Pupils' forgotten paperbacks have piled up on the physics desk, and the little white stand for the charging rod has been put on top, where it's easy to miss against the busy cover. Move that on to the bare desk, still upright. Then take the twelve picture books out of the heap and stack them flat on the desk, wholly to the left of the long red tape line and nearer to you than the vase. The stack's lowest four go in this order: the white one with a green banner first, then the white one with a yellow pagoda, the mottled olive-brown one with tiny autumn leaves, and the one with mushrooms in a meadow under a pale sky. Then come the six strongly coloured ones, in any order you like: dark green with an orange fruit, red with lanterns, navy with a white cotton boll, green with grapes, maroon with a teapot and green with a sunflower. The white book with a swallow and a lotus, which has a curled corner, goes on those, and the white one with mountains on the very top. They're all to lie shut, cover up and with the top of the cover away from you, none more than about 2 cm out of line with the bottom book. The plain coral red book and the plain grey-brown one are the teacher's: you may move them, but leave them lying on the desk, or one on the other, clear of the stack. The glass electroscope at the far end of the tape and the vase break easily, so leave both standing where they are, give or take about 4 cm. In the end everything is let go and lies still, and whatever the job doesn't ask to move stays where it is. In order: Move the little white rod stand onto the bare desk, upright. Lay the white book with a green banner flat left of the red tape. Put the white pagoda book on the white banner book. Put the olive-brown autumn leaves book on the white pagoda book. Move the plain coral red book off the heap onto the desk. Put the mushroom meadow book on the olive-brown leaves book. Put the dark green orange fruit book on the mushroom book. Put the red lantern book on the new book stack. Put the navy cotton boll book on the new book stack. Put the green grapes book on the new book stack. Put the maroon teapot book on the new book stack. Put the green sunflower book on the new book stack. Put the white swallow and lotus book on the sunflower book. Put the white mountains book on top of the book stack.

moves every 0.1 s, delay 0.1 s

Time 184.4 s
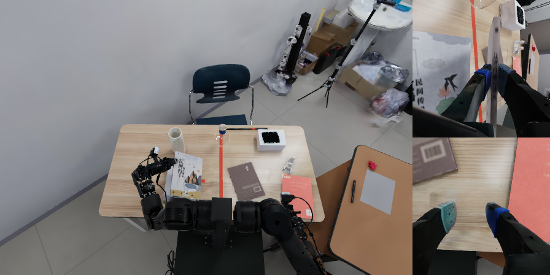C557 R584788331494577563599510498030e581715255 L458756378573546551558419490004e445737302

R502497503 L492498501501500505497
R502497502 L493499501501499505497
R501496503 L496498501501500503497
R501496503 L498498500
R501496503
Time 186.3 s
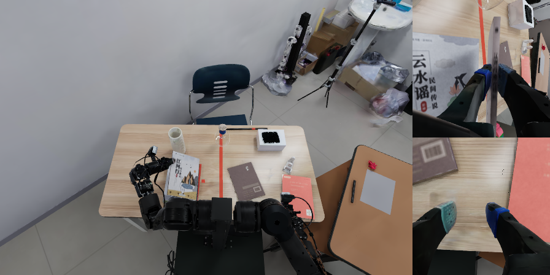C557 R584788331494577563599510498030e581715255 L454756378570550552563423488004e444736302

R502497503 L495523501500498502500
R502497502 L492527502500498506500
R501496503 L490530502500498509500
R501496503 L489533503499498513514
R502497503 L489536502498499515500
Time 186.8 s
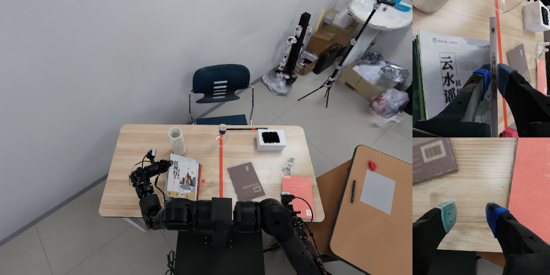C557 R584788331494577563599510498030e581715255 L448767379560557556573433490010e445736302

R502497503 L495532501499500513510
R501496503 L499527503500499510500
R501496503 L503516502500499506518e499500497
R501496503 L505509499499500502517e496498496
R501496503 L506502497499501502527
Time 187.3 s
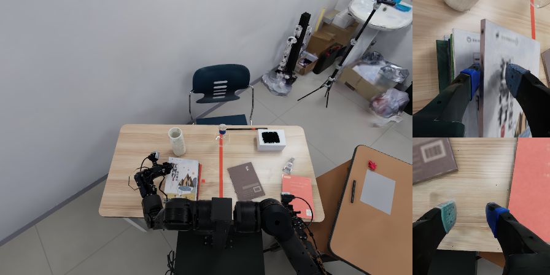C557 R584788331494577563599510498030e581715255 L446776381550564558582444490031e445737302

R501496503 L505499497499501501519
R502497502 L503495498499501501527
R502497503 L498495497498500501518
R502496503 L494485497499501501522
R501496503 L492476497499500501513
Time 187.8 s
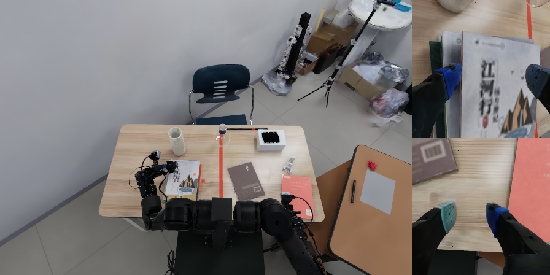C557 R584788331494577563599510498030e581715255 L447772380551565557582444490075e443735300

R501496503 L488468493500500501511
R501496503 L485465488500501501505
R501497503 L482471484
R502497502 L481475483
R502497503 L487488487
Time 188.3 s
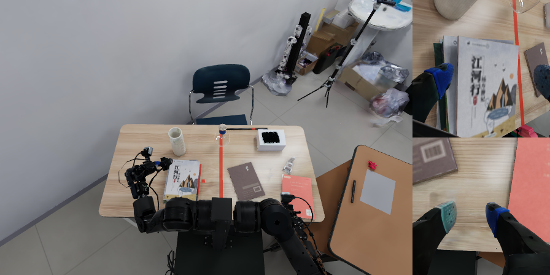C557 R584788331494577563599510498030e581715255 L442757377552564557582444489085e439732297

R501496503 L492496493
R501496503 L498502496
R501496503 L499503497
R501496503 L499503498
R501497503 L499503498
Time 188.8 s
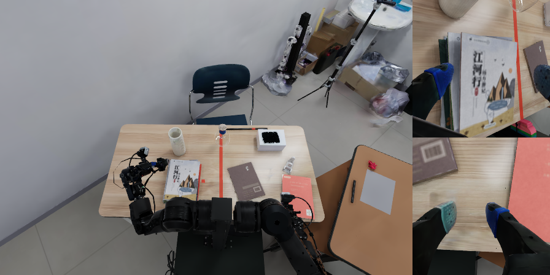C557 R584788331494577563599510498030e581715255 L439754374551565557582444489085e437731296

R502497503 L499503498
R502496503 L499503498
R501496503 L500503498
R501496503 L500503499
R501497503 L500503499
R502497502 L500503499
R501497503 L500503499
R501496503 L500503499
R501496503 L500503499
R501497503 L500502500
R502497503
R501496503
R501496503
R501497503
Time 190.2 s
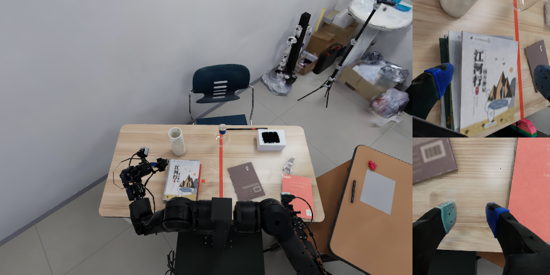C557 R584788331494577563599510498030e581715255 L439754374551565557583445490085e437731295

R502497503
R501496503
R501496503
R501496503
R501497503
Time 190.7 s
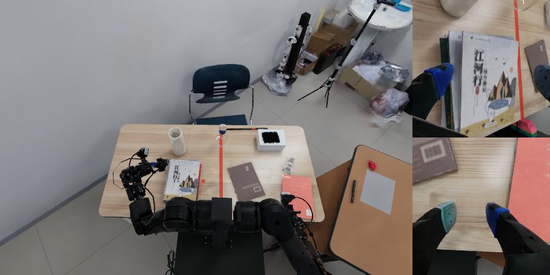C557 R584788331494577563599510498030e581715255 L439754374550565557583445490085e437731295

R502497503
R502497503
R501496502
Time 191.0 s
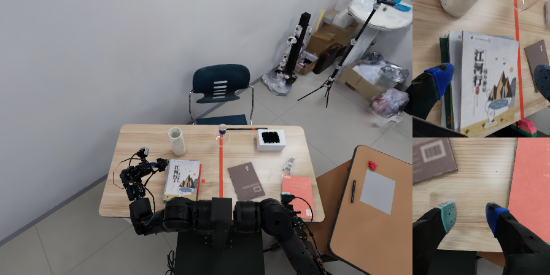C557 R584788331494577563599510498030e581715255 L439754374550565557583445490085e437731295

done
